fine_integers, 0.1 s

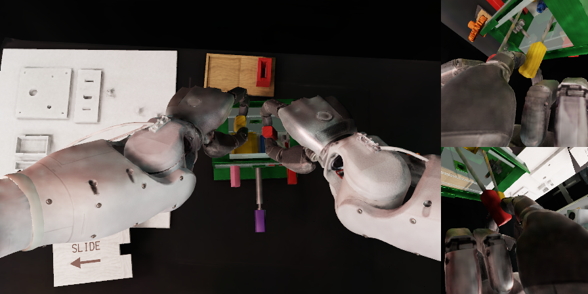R 449 -27 227, 10 40 -91, -99 2 -10, 14, tips -40 -86 194, -38 -106 194, -20 -78 101, 0 -78 92, 18 -85 81. L 476 11 200, 3 -46 -89, 100 6 1, 16, tips -45 85 193, -43 109 193, -20 76 99, 0 77 93, 18 84 83. Camera 248 51 965, 24 0 -97, 0 -100 0
44933,-2704,22738,-19484,19564,3090,1434,-3969,-8644,19409,-3758,-10639,19433,-1985,-7752,10058,-18,-7795,9227,1821,-8488,8086,47629,1139,20044,18878,20009,-4574,1631,-4463,8504,19266,-4297,10942,19252,-2017,7584,9884,-39,7685,9307,1838,8354,8267

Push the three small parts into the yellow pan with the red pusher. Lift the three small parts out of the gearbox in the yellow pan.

44928,-3080,21533,-19448,19515,3156,0,-3979,-8608,19429,-3739,-10588,19411,-1984,-7750,10059,-19,-7796,9226,1821,-8488,8086,47626,1131,19329,18902,19986,-4564,0,-4465,8497,19269,-4278,10893,19231,-2016,7583,9885,-39,7685,9307,1838,8355,8267
